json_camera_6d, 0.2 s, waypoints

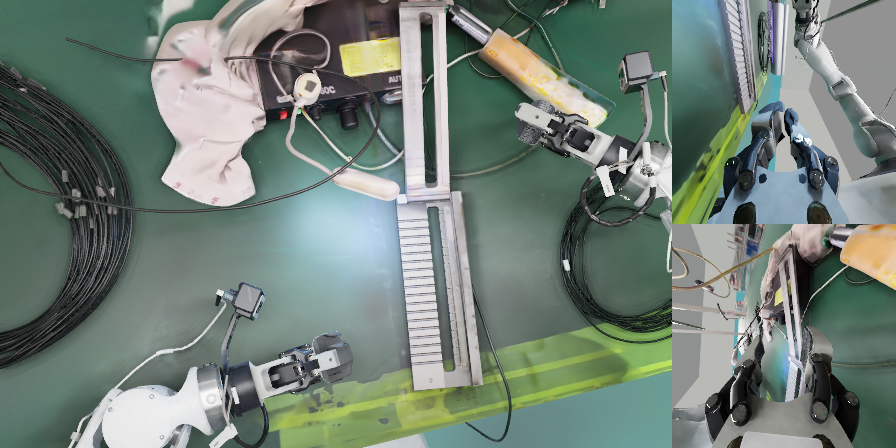R 250 -146 786, -81 -51 30, 37 -4 93, 50. L 9 161 735, 94 -29 15, 8 -23 -97, 0. Camera 853, 11 -15 -98
{"right": {"position": [0.250, -0.146, 0.786], "rotation": [0.462, -0.858, -0.224, 0.369, -0.044, 0.929], "gripper": 0.050}, "left": {"position": [0.009, 0.161, 0.735], "rotation": [-0.317, -0.929, 0.194, 0.083, -0.231, -0.969], "gripper": 0.000}}

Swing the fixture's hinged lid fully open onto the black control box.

{"done": true}
